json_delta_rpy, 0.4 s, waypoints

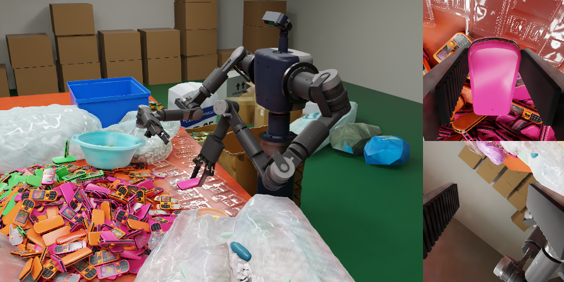R 581 81 295, 1 99 -10, -75 -6 -66, 58. L 459 172 128, 39 -14 -91, -26 93 -26, 43. Camera 946 1676 875, -32 -88 -34, -94 34 0

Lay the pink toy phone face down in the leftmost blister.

{"right": {"rotation": {"roll": -0.1, "pitch": 0.0, "yaw": -0.1}, "grip": 0.79}, "left": {"position": {"x": -26.4, "y": 61.1, "z": -66.9}, "rotation": {"roll": 13.5, "pitch": 5.2, "yaw": -8.9}, "grip": 0.43}}
